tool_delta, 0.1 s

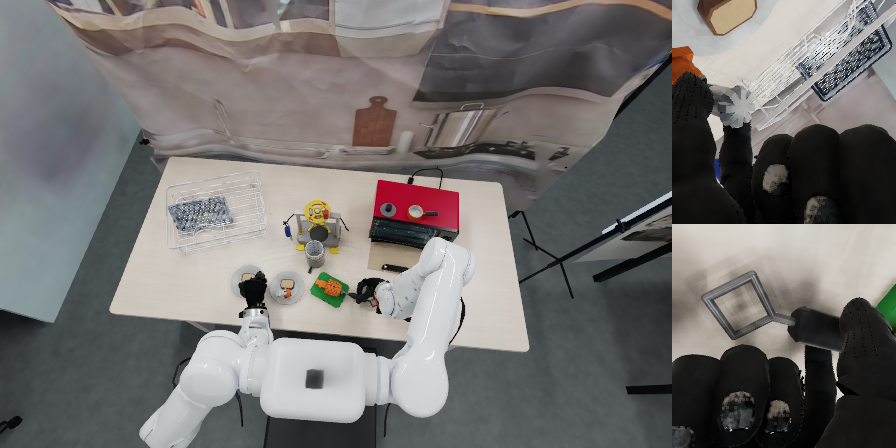R 103 1278 352, -78 57 -27, -22 -65 -73, 16, tips 0 -140 190, 5 -167 184, -4 -127 90, 6 -125 86, 10 -127 69. L -270 1210 392, -12 88 47, -21 -48 85, 15, tips -18 146 188, -15 162 177, -11 134 94, -1 132 79, 10 126 67. Camera 1305, 1 89 46, 100 -1 0

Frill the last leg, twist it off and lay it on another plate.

R500500500500500500484t500500500i500499501l500500500 L529499502500504493485t500500500i500500500r500500500
